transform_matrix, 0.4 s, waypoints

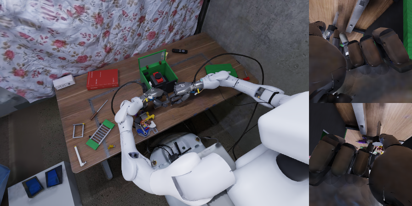R 445 -7 83, 5 48 -88, -62 -68 -40, 18, tips -60 -148 230, -61 -177 229, -25 -142 141, -5 -144 132, 11 -151 128. L 452 38 100, -34 -41 -84, 82 -57 -6, 32, tips -71 143 216, -72 187 220, -35 149 126, -22 154 116, -3 163 109. Camera 30 341 963, 46 -23 -86, -45 -89 0
right matrix: 0.786 -0.616 0.048 0.445 -0.560 -0.678 0.475 -0.007 -0.260 -0.400 -0.879 0.083; gripper: 0.018; thumb: -0.060 -0.148 0.230; index: -0.061 -0.177 0.229; middle: -0.025 -0.142 0.141; ring: -0.005 -0.144 0.132; little: 0.011 -0.151 0.128
left matrix: 0.460 0.819 -0.344 0.452 0.710 -0.571 -0.411 0.038 -0.533 -0.055 -0.844 0.100; gripper: 0.032; thumb: -0.071 0.143 0.216; index: -0.072 0.187 0.220; middle: -0.035 0.149 0.126; ring: -0.022 0.154 0.116; little: -0.003 0.163 0.109

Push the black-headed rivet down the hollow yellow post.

right matrix: 0.785 -0.617 0.048 0.445 -0.562 -0.678 0.473 -0.007 -0.259 -0.399 -0.880 0.104; gripper: 0.000
left matrix: 0.409 0.848 -0.337 0.450 0.756 -0.521 -0.395 0.092 -0.511 -0.094 -0.855 0.122; gripper: 0.029; thumb: -0.071 0.144 0.216
